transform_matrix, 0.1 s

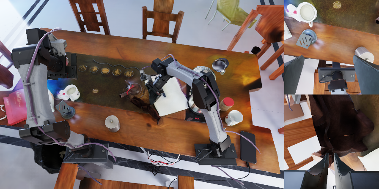R 251 -5 97, -50 61 -62, 47 -41 -78, 9. L 270 384 320, 48 1 -88, 1 -100 0, 87. Camera -155 37 915, 49 1 -87, 0 -100 -1
right matrix: 0.728 0.472 -0.497 0.251 0.681 -0.412 0.605 -0.005 0.081 -0.779 -0.622 0.097; gripper: 0.009
left matrix: 0.879 0.012 0.476 0.270 0.011 -1.000 0.006 0.384 0.476 0.000 -0.880 0.320; gripper: 0.087

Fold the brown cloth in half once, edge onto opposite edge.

right matrix: 0.726 0.473 -0.499 0.253 0.680 -0.392 0.619 -0.007 0.097 -0.789 -0.607 0.084; gripper: 0.005
left matrix: 0.878 0.012 0.478 0.270 0.011 -1.000 0.006 0.384 0.478 0.000 -0.879 0.320
